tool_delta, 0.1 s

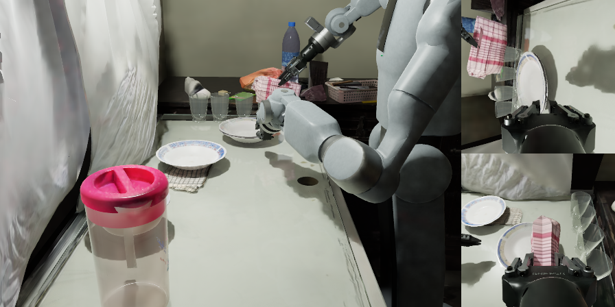R 171 368 1569, -70 71 -9, -8 5 100, 38. L 86 473 1347, -16 49 85, 10 87 -48, 16. Camera 553, 0 38 93, 100 0 0

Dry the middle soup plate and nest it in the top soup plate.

R500500500500500500494 L503504507498501501501
